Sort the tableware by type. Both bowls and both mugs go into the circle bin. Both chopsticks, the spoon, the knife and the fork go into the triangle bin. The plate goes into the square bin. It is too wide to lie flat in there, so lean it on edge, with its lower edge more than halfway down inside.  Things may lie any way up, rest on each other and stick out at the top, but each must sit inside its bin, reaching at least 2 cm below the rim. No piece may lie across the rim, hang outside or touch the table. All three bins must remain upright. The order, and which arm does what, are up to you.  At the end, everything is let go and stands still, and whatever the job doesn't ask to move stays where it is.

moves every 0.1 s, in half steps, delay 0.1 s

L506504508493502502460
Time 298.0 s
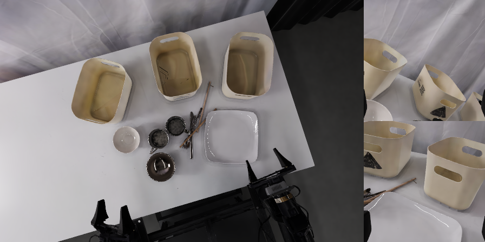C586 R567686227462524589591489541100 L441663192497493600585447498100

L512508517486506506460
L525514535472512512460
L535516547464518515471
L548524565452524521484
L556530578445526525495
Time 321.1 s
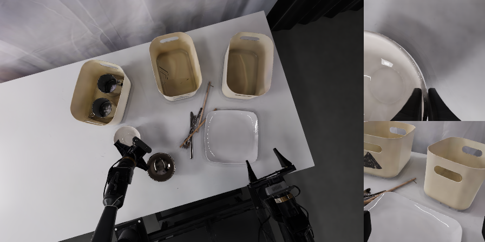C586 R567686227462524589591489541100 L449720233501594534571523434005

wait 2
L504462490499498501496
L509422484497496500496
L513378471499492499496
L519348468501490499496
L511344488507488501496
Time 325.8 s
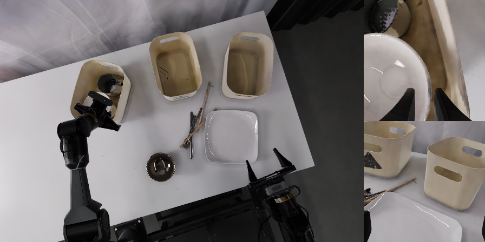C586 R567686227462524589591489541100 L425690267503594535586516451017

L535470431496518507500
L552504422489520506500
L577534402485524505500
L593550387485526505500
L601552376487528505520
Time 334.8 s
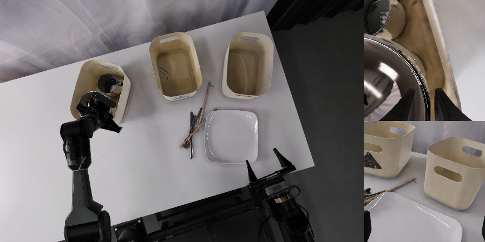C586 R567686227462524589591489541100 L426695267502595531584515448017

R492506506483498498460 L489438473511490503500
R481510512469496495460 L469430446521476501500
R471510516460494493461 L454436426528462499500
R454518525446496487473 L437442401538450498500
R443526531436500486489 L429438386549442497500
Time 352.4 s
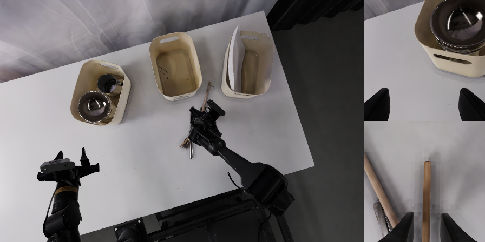C586 R526727265524592530572503430023 L407669233473567570596526512060

R504516510
R504512507
R504512504
R504508504
R503508503
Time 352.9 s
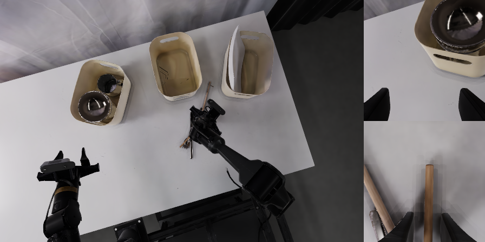C586 R526729266524592530572504430023 L407669233473567570596526512060

R504508501500500500476
R504508501500500500476
R504508501499500501489
R504508501499500501494
R503508500499500501494
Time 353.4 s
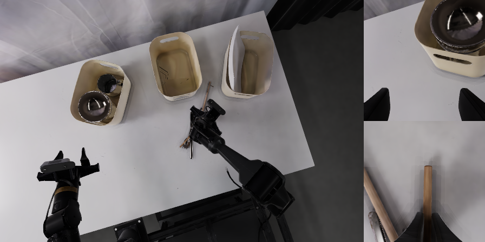C586 R526729266524592531572504431006 L407669233473567570596526512060

R503508500499502501494
R503506500
R503506500
R503506500
R503506500
R503506500
R503506500
R503506500
R503506500
R503506500
R503506500
R503506500
R503506500
R501506499
R501464501500496500494
R503422503503492500494
R500370508511474500494
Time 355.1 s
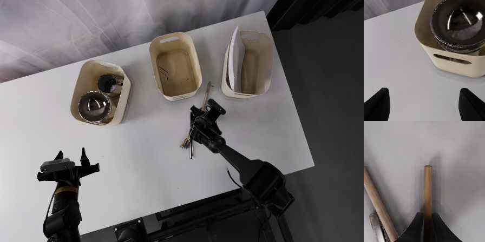C586 R526727267523592531573505432006 L407669233473567570596526512060

R495328514520458499494
R484318537527446501494
R476322557531440496494
R468332586533444501494
R460334606533448503494
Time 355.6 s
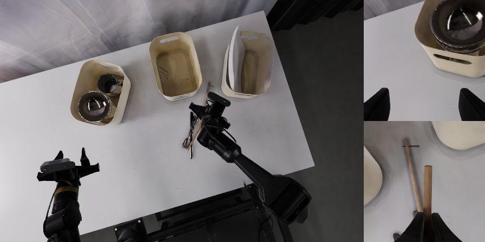C586 R523698276509587549591514460006 L407669233473567570596526512060

R456344616534452505494
R448352616536452506494
R435374615537450505494
R428384614540448505494
R418388615545448507494
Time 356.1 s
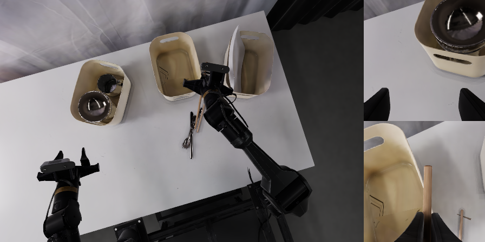C586 R513674302487573567597522495006 L407669233473567570596526512060

R414390614550446509494
R414394608555448508494
R418396604560450510494
R424422577551456507494
R432446551544462506494
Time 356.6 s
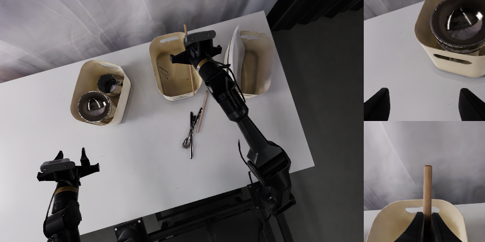C586 R498661327459547578591522535006 L407669233473567570596526512060

R431480523533466501494
R429500508525468497494
R422538492517466491494
R415570480511464488494
R420600465500462486494
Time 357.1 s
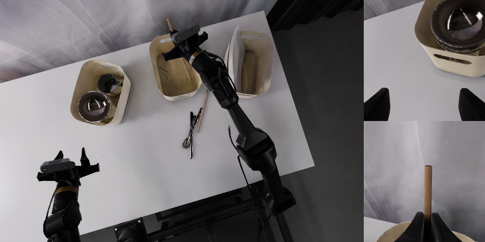C586 R486673332445541572582512556006 L407669233473567570596526512060

R428622457493464485494
R446620452485468486494
R462610456486472489494
R474574464490480493494
R481544474494486497494
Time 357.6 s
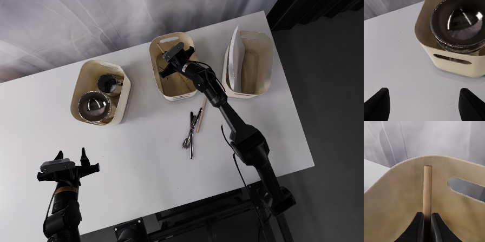C586 R479703324438556555571511569006 L407669233473567570596526512060

R485514486501492501494
R487496493504496504494
R487484496506496506494
R489482495504496504494
R489480495503496503518
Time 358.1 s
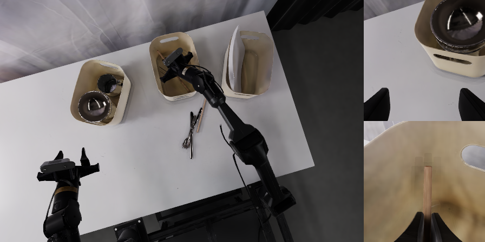C586 R479709323437556553570512570006 L407669233473567570596526512060

R490480493504496501518
R490478493504496501513
R489472495
R487468496
R489468497
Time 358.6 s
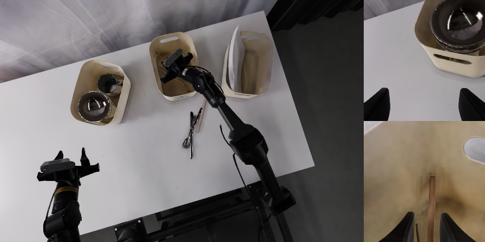C586 R479710323437557553570512571022 L407669233473567570596526512060

R490472496
R490478496
R493486496
R496496496
R498502496
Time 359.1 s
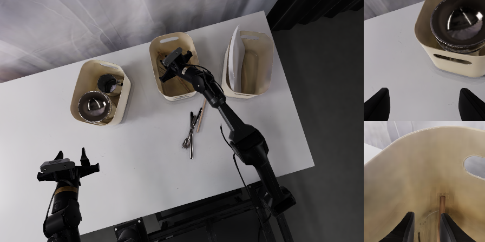C586 R477706323436555553569511572022 L407669233473567570596526512060

R500504497
R501504499
R503504500
R503504500
R503504500
R503504500
R501504501
hold
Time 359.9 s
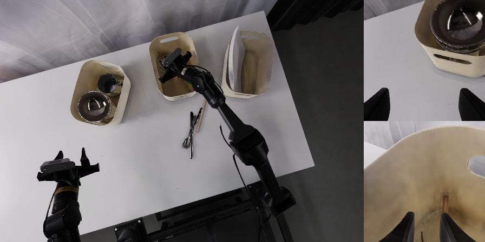C586 R477706323435555553569511572022 L407669233473567570596526512060

hold
R507474481501494493500
R512446461504486484500
R518426434510472466500
R522416419519460451500
R534426411523452441500
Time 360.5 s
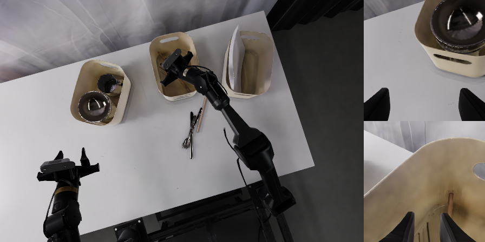C586 R480695315437562547561501579022 L407669233473567570596526512060

R544438410522448436500
R557452414522446439500
R564458418523444441500
R567468420520442447500
R567478423518440449500
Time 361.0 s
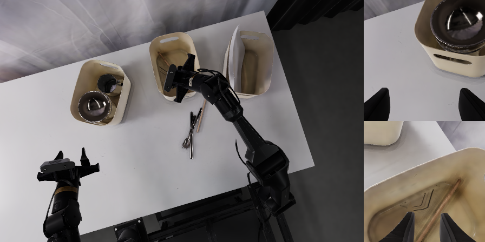C586 R490681297448578535520471594022 L407669233473567570596526512060

R567494423517442447500
R569508425516442446500
R567522429514444444500
R565532432514444444500
R561546436514444444500
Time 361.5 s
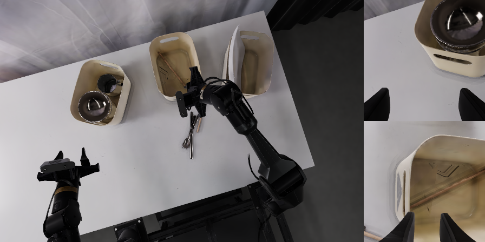C586 R503681282465590526471463588022 L407669233473567570596526512060

R558556442513444443500
R555572456513442443500
R553580465513442446500
R550594482514440447500
R545602496516438451500
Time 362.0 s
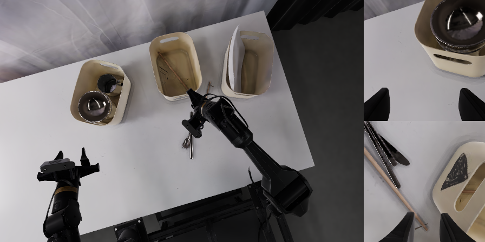C586 R514694271489597523427477565022 L407669233473567570596526512060

R540610516517438453500
R536618529516440454500
R531612540512450461500
R525602546509460467500
R515566534505476480500
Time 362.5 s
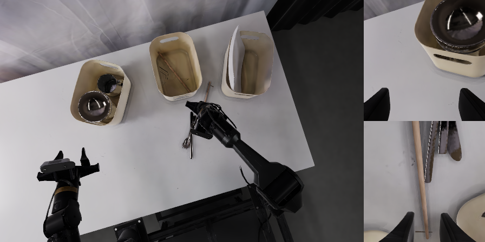C586 R520714275505595530405495531022 L407669233473567570596526512060

R512538522504488487500
R509518511501496493500
R509512508
R507512507
R507512507
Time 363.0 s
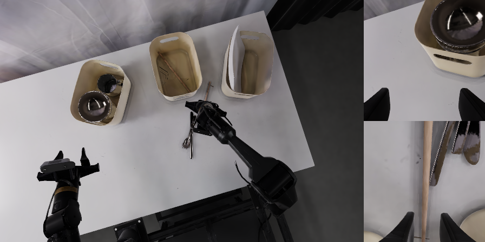C586 R521718277507595532404499526022 L407669233473567570596526512060

R506510506
R504504504
hold
hold
hold
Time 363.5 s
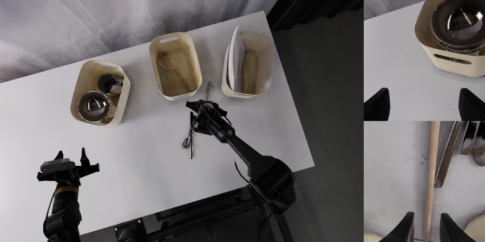C586 R522719278509594532403500526022 L407669233473567570596526512060

hold
R497530509
R495560517500500503500
R498558517
R502542513
R506524506
R506518503
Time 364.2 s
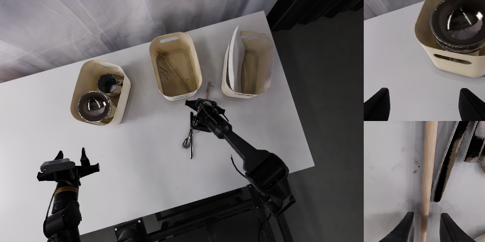C586 R521727281507594532403499525022 L407669233473567570596526512060

R504518498
R504520498
R504516496
R504512496
R504514496497502500477
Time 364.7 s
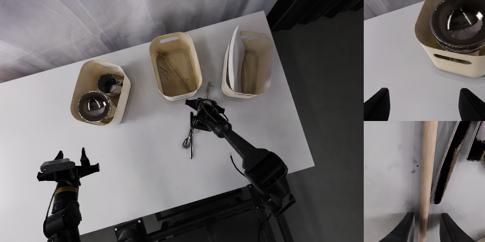C586 R521728282507594533403499524022 L407669233473567570596526512060

R504514496497502500477
R503512494497502500490
R501512493497502500494
R501512493497502500494
R501512493497502500494
R501512493
R501510493
R501510493
R501510493
R501510493
R501510493
R501510493
R501510493
R501510493
R501510493
R501510493
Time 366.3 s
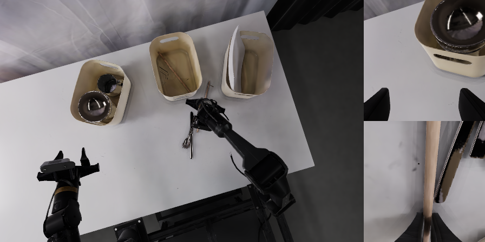C586 R522728282507594533403498525006 L407669233473567570596526512060

R501510493
R501510493
R498470487500502500494
R497432480501506501494
R489386459506516511494
R479346444513526521494
R463332437518542533494
R459336439518554542494
R455350466512562545494
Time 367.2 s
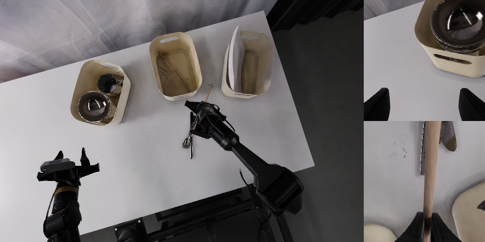C586 R517705274501592540412482543006 L407669233473567570596526512060

R454358490507564548494
R447364518504564551494
R440366531504562554494
R429380540506558558494
R425400544504554559494
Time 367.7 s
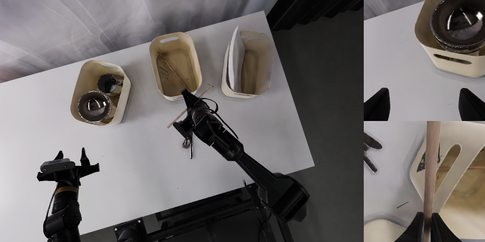C586 R505681278489588547449455573006 L407669233473567570596526512060

R422422547503550561494
R422434550503550564494
R432452548499552562494
R440462548496554562494
R456478544490556560494
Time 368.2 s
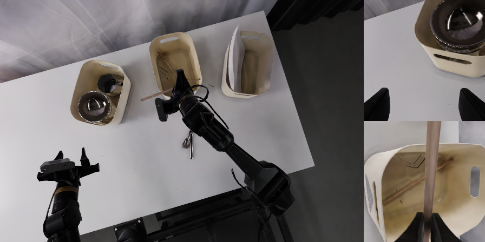C586 R490675289475580554498444583006 L407669233473567570596526512060

R467488540485558557494
R480500539482558554494
R487506537480560553494
R491510536479560551494
R492512534477560550494
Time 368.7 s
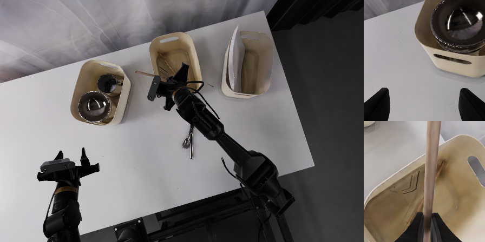C586 R485682297472579555549463579006 L407669233473567570596526512060

R494514533476560549494
R495516531474560550494
R498518528474558550494
R499520527476558549494
R499518527474558547494
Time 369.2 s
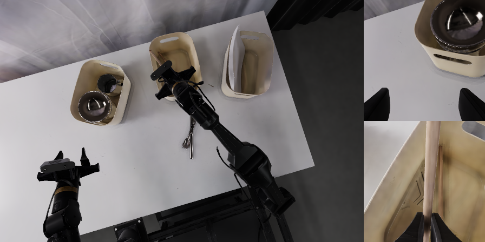C586 R485693302471581551584496553006 L407669233473567570596526512060

R501520525474560547494
R501516523474556545494
R501510523477552542494
R498506520483542536494
R498502517485536530494
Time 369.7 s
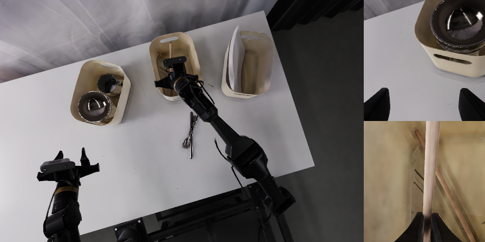C586 R486704306470583547595526514006 L407669233473567570596526512060

R495500514491526524494
R496500513493520519494
R496500510499512513494
R496500507500506508494
R497492506
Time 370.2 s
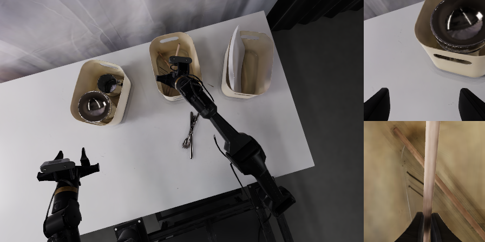C586 R486711308469584545594535499006 L407669233473567570596526512060

R497482503
R499480501503500503518
R499480501503500503518
R499478501503500503513
R497474500
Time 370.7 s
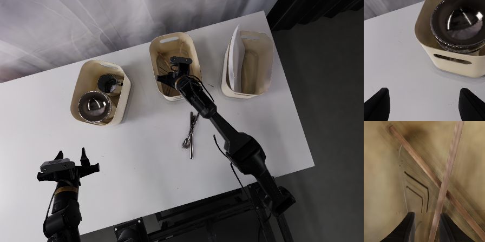C586 R486712308469583545593536498022 L407669233473567570596526512060

R497474503
R499476501
R499478501
R499482501
R499492501
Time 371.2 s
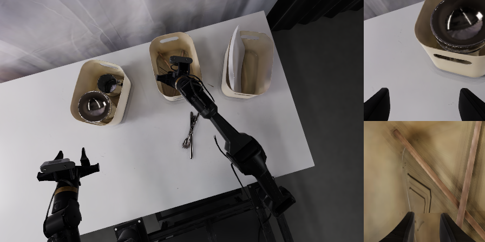C586 R486709308468582547593537499022 L407669233473567570596526512060

hold
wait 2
R494458492504498498500
R488418483507496498500
R484392468511498497500
R482382458514498494500
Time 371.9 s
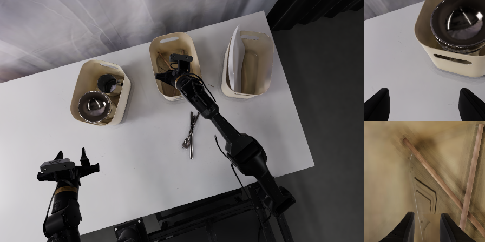C586 R485700308467581549593538500022 L407669233473567570596526512060

R505400439507504487500
R533420427497510483500
R567442409490516479500
R591456399484522476500
R585486396482520478500
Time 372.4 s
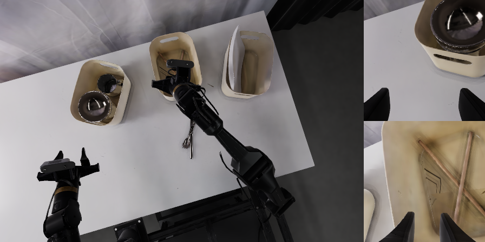C586 R490681292476583550595530495022 L407669233473567570596526512060

R572510398484518479500
R561546409485516481500
R556570418485516481500
R558604431484518479500
R561626442485522478500
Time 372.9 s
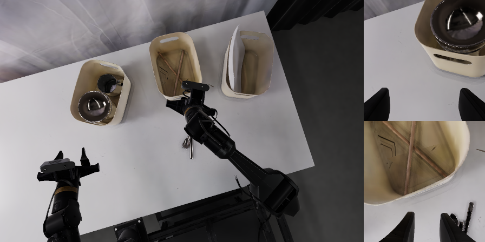C586 R503688273493591541597517480022 L407669233473567570596526512060

R563646460487524479500
R560656474488524481500
R544634489493518485500
R534614496494514486500
R524570501496508490500
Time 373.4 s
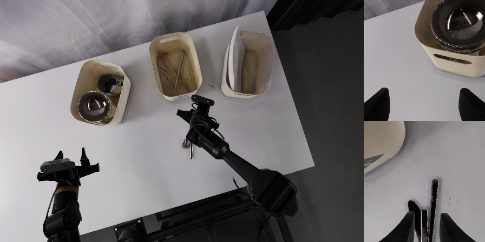C586 R513714267508594533594505465022 L407669233473567570596526512060

R518538504498504493500
R514518502500502494500
R514514500500500494500
R514514500498500493500
R513516498498500493500
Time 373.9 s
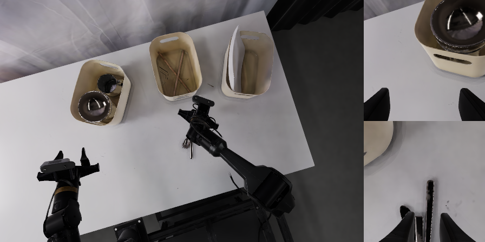C586 R514717268508594533593505464022 L407669233473567570596526512060

R511512500498500493500
R510510498
R507506498
R504502498
hold
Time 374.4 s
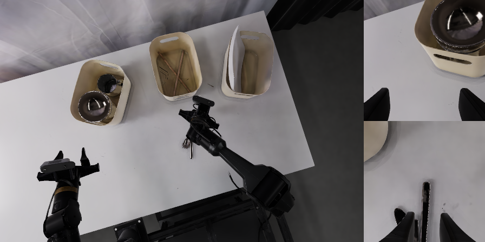C586 R515719268510594533593503464022 L407669233473567570596526512060

hold
R503532508503504500506
R506564520506506500506
R505562521
R499542518503500503500
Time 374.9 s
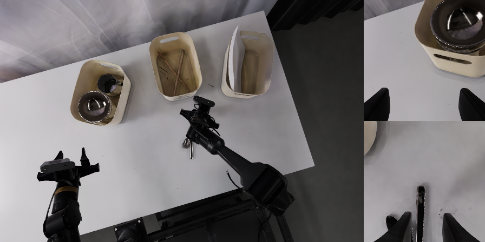C586 R517726269513593533592501461027 L407669233473567570596526512060

R495520514
R495512511
R493514507
R492518506
R493516504
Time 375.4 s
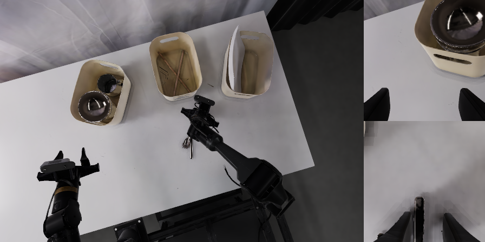C586 R517729271513593534592501461027 L407669233473567570596526512060

R493514502
R493514502500498503472
R492516500500498503472
R493514499500498503485
R491514497497498503492
